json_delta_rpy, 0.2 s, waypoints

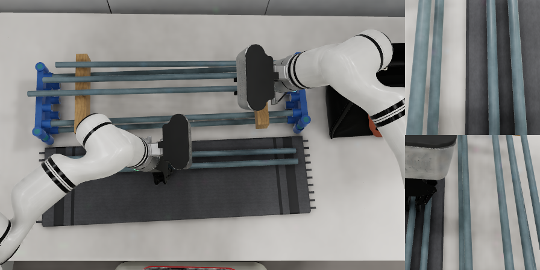R 456 -98 167, 21 39 -90, 97 3 24, 20. L 317 51 26, 4 -26 -96, -100 -5 -3, 12. Camera 145 -4 981, 25 -2 -97, 0 -100 2

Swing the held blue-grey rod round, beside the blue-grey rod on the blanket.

{"right": {"position": {"x": 0.2, "y": -0.1, "z": -0.1}, "rotation": {"roll": -0.1, "pitch": -0.1, "yaw": 0.0}}, "left": {"position": {"x": -0.9, "y": 0.0, "z": -0.1}, "rotation": {"roll": -0.3, "pitch": 0.0, "yaw": 0.0}, "grip": 0.39}}
